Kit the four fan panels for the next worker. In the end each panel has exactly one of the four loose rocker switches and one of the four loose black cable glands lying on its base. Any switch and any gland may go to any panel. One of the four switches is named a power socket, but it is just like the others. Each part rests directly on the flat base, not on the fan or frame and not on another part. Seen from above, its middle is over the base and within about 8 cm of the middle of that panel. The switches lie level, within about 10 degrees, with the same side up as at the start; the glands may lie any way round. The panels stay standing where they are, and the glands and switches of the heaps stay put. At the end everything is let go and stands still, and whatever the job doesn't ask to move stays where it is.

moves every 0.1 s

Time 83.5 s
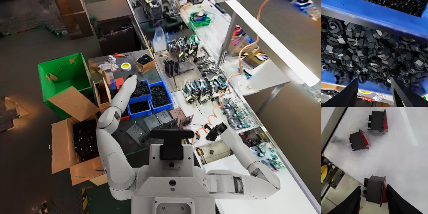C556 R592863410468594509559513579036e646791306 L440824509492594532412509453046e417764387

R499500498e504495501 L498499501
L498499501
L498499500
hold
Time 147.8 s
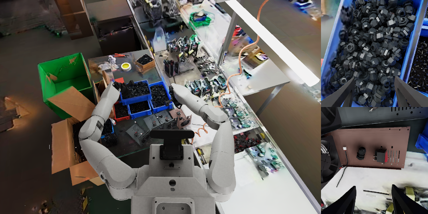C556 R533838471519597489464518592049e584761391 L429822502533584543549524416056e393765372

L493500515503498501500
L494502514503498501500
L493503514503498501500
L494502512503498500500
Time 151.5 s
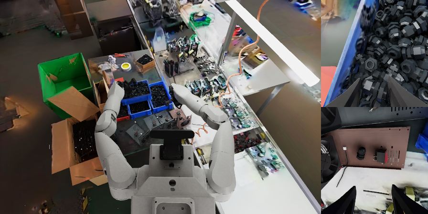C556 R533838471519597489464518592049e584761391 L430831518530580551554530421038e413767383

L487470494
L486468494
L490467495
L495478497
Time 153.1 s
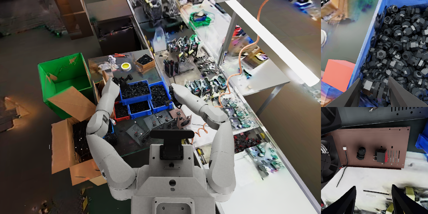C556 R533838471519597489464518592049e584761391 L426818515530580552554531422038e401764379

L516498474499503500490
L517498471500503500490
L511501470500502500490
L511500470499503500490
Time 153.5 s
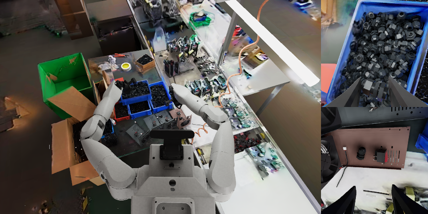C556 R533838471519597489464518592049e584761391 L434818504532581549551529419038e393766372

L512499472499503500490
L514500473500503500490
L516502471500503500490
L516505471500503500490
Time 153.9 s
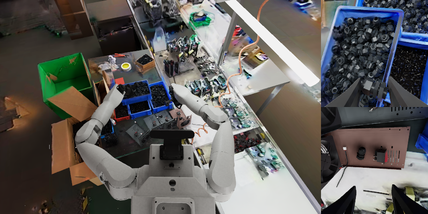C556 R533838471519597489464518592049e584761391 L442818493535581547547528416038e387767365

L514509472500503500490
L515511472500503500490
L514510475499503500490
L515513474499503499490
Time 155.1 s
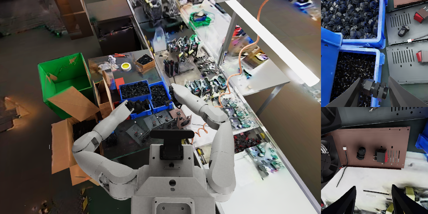C556 R533838471519597489464518592049e584761391 L463836465543581540536525410038e382777352

L514523478499503500490
L515523479500503499490
L515522481500504499490
L514527482500503500490
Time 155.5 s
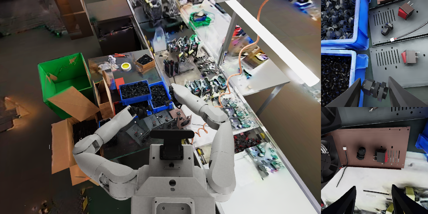C556 R533838471519597489464518592049e584761391 L468845457545581537532524408038e382780349

L513530485500503500490
L511528487
L506529493e509517494
L501529499e510517495
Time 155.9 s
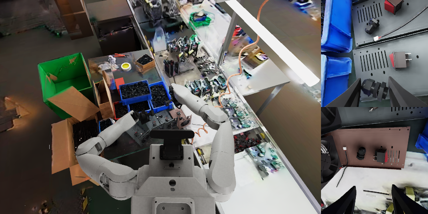C556 R533838471519597489464518592049e584761391 L471856453546581536530524408038e385785348

L500526500
L501521499
L500512502
L500507502
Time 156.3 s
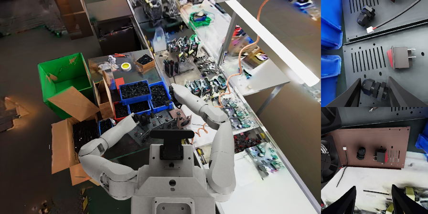C556 R533838471519597489464518592049e584761391 L472864453546581535530523407038e388789347

L500504502
L499503502
L500501502501500499514
L500500502501500499513
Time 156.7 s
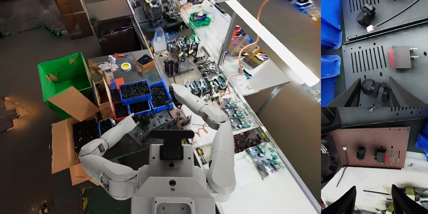C556 R533838471519597489464518592049e584761391 L471865453547581535530523407043e388789347

L500500501501500500511
hold
L500499502
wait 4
L500489501
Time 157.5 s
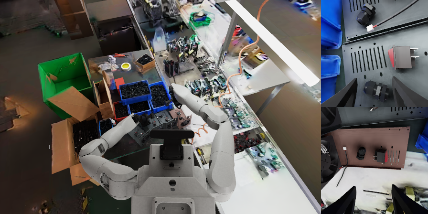C556 R533838471519597489464518592049e584761391 L471865453546581536530524408049e388789347

L500479501
L500471501
L497466502
L490459508499500503489
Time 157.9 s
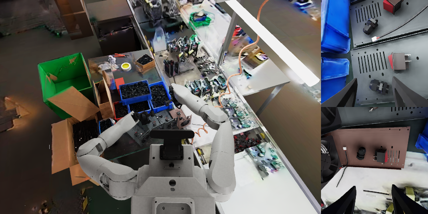C556 R533838471519597489464518592049e584761391 L472855452546581535529523407046e385786348

L485454512498500506489
L477453522499500507494
L471455528499501506500
L466464531499501506500
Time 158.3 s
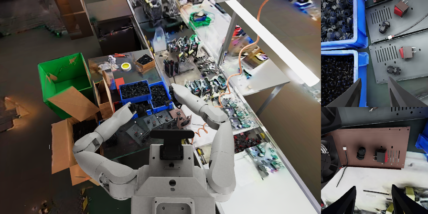C556 R533838471519597489464518592049e584761391 L464838459541586531526522406037e382777353

L461471532498500507500e499482514
L465477529498501506500e502486513
L471481526498501504500
L478487520498501503500
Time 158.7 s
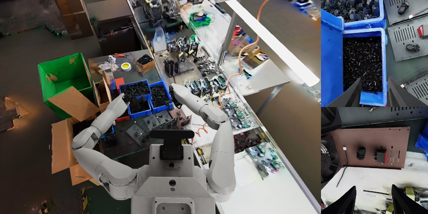C556 R533838471519597489464518592049e584761391 L450830469534590528523521405037e382771358

L478486522499502503500
L475486523498502504500
L475486523498501505500
L475486525498502505500
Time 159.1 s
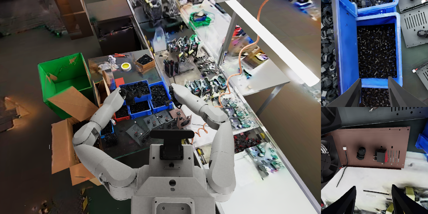C556 R533838471519597489464518592049e584761391 L440826477530592524519518404037e385766363

L475487525497503505500
L477489524498502505500
L476489524498501506500
L475492523496502507500
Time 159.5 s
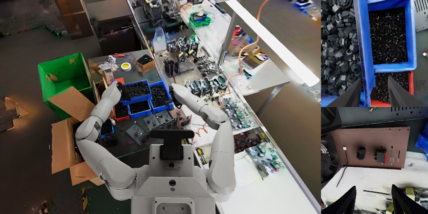C556 R533838471519597489464518592049e584761391 L429824485523596518515515402037e389762370

L478493522496502506500
L489493515498501503500
L492496512499501503500
L490500510497501504500
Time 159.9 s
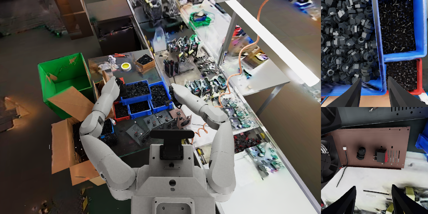C556 R533838471519597489464518592049e584761391 L424821491519597515512513402037e394759376

L489502511497501504500
L493500510498501503500
L495498508
L495498507499500502500
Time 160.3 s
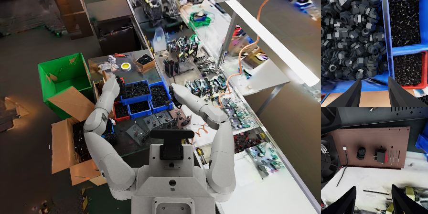C556 R533838471519597489464518592049e584761391 L420823494514598512511510401037e400758381

L495499505
L494500505498500502500
L495499505
L497499505499500502500
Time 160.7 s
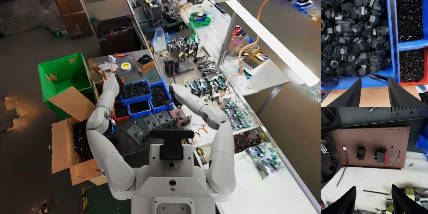C556 R533838471519597489464518592049e584761391 L417823496512599510511509401037e404757383

L499498502
hold
hold
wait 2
L502510501499499501500
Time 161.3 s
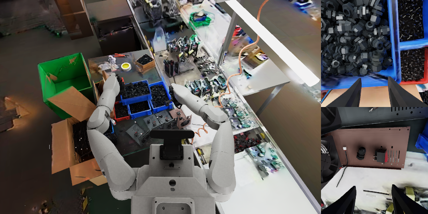C556 R533838471519597489464518592049e584761391 L417823497511599509511508401037e406757384

L504520502498497502500
L506525501498498501500
L509524501
L505520500
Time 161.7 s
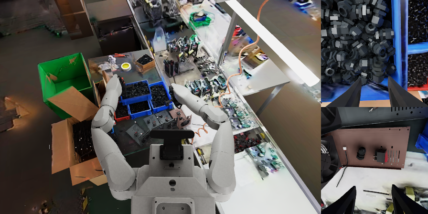C556 R533838471519597489464518592049e584761391 L419830498510599508512507401037e411759386

L501516500
L501512500
L501509500
L501508499500500500494
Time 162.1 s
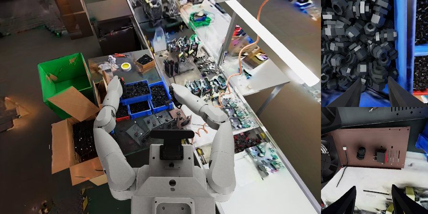C556 R533838471519597489464518592049e584761391 L419834498510599508512507401037e413760387

L501507499500500500494
L502506499500500500495
L502506500
L501504500500500500469
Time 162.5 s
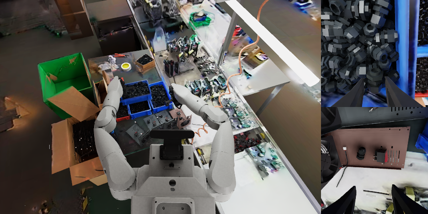C556 R533838471519597489464518592049e584761391 L419835498509599508513507401026e414761387

L501503499500500500470
L501503499500500500480
L500503499500500500480
L500503499500500500480
L499492499
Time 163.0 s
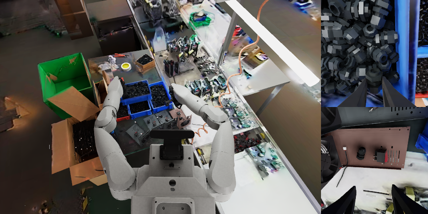C556 R533838471519597489464518592049e584761391 L419835498509599508512507401021e414761387

L498482499
L495461499
L491445500
L491456504
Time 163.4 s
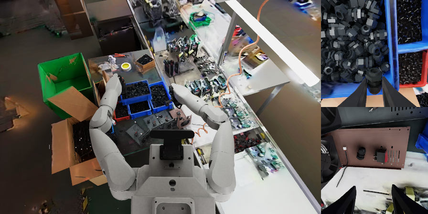C556 R533838471519597489464518592049e584761391 L419823496510599507512506401021e408757385

L494477506
L498496502
L502506497
L502504498
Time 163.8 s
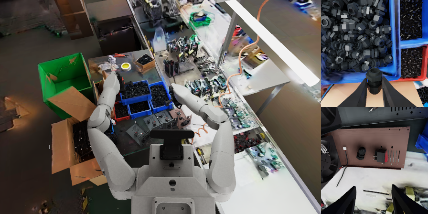C556 R533838471519597489464518592049e584761391 L417820497510599508513507401021e406755385

hold
hold
hold
L504500485499501500490
L507500471498502500490
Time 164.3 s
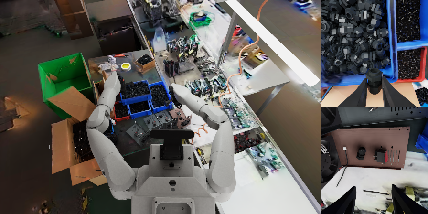C556 R533838471519597489464518592049e584761391 L421819495510599508511507401021e403755383

L505501465498502500490
L497507464498501500490
L498509463498502500490
L501508465498502500490
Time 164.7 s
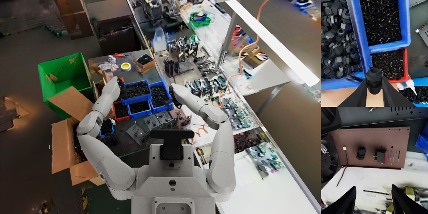C556 R533838471519597489464518592049e584761391 L422821481510599505508504400021e391757374

L504510466498502500490
L505512465497502499490
L504513467497502499490
L503516467498502500490
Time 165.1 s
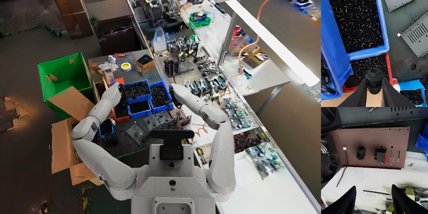C556 R533838471519597489464518592049e584761391 L427825469511599502504501400021e384758367

L502518467498502500490
L502518468498502500490
L503519469498502500490
L504520467498502500490
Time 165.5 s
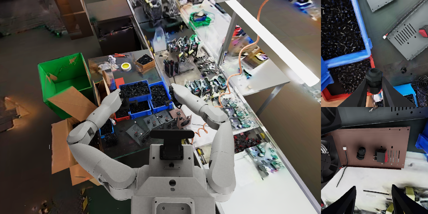C556 R533838471519597489464518592049e584761391 L429831457511599500501499400021e378760360

L504519469498502500490
L503520468497502501490
L504520468497502500490
L504518470498502500490
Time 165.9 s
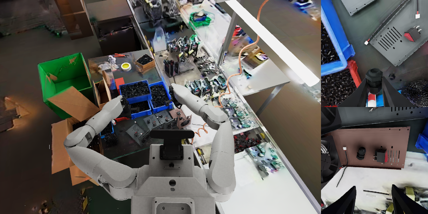C556 R533838471519597489464518592049e584761391 L432839446511599496498497400021e375762354

L503520470498502500490
L503522469498502500490e493510484
L503521470498502500490e495510485
L503528472497502501490
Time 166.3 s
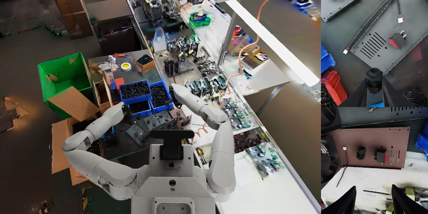C556 R533838471519597489464518592049e584761391 L434847434511599494494494400021e373765349

L502531474497502501490
L502527480
L501528487
L500529494
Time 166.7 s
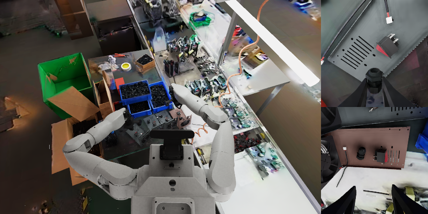C556 R533838471519597489464518592049e584761391 L435857428510599492493493400021e373768347

L500526499
L501521499
L501514499
L500509500
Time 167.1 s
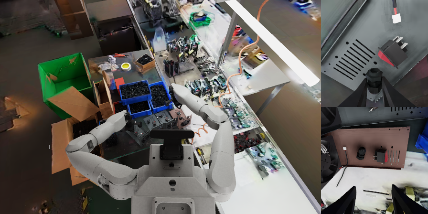C556 R533838471519597489464518592049e584761391 L435864428510599492493492401021e375771347

L499506500
L499505500
L500504499500501500517
L500503499500501500517
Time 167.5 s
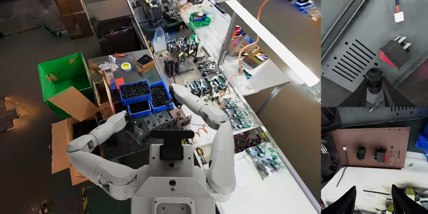C556 R533838471519597489464518592049e584761391 L435866428510599492493492401028e375772347

L500502499500500500515
hold
hold
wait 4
L500490500
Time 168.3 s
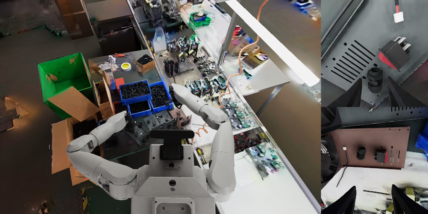C556 R533838471519597489464518592049e584761391 L435866428510599492493492401036e375772347

L500480500
L500460500
L498444504
L497436507
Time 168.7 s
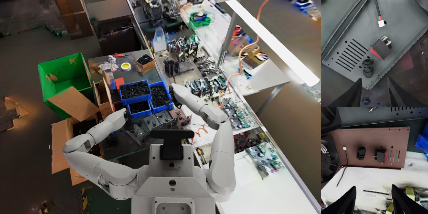C556 R533838471519597489464518592049e584761391 L436852426510599490492491401036e372767346

L497437508
L498462503e493490497
L499486501e498499497
L499504497
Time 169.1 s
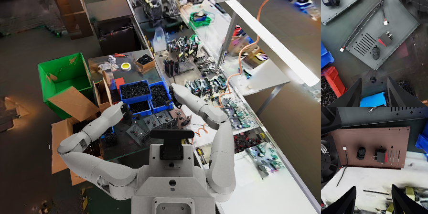C556 R533838471519597489464518592049e584761391 L435837430510599494493494400036e369762345

L500508492
L500503497
L500497502
L501497502
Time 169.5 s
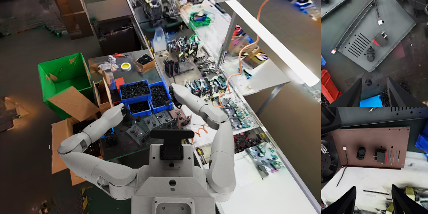C556 R533838471519597489464518592049e584761391 L435839428510599492493492401036e369763345

hold
hold
hold
hold
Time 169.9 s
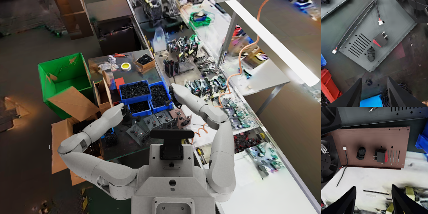C556 R533838471519597489464518592049e584761391 L435839428510599492493492401036e369763345

hold
hold
hold
hold
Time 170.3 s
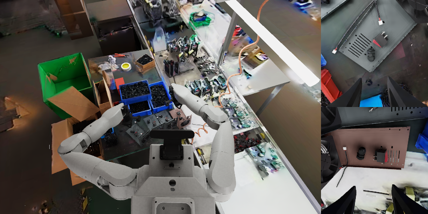C556 R533838471519597489464518592049e584761391 L435839428510599492493492401036e369763345

hold
hold
hold
hold
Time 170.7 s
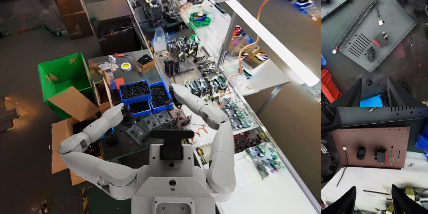C556 R533838471519597489464518592049e584761391 L435839428510599492493492401036e369763345

done
